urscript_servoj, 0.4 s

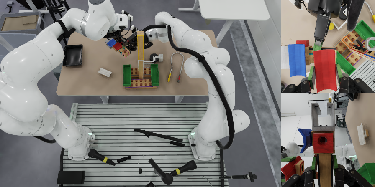R joints 19 45 6 -80 83 87 -33, 525 114 187, -50 87 0, -1 0 -100, 32. L joints -46 -12 14 -118 2 120 9, 479 122 277, 19 -16 -97, -65 -76 0, 44. Camera -192 -1 1043, 41 1 -91, 0 -100 -1
servoj([0.3392, 0.7805, 0.1047, -1.3885, 1.4471, 1.5243, -0.5718]) # right
rq_move(157) # right
servoj([-0.8003, -0.2062, 0.2412, -2.0512, 0.0313, 2.0866, 0.1516]) # left
rq_move(119) # left

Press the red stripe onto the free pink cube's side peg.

rq_move(253) # right
servoj([-0.8116, -0.1953, 0.2361, -2.0782, 0.0258, 2.1328, 0.1706]) # left
rq_move(244) # left
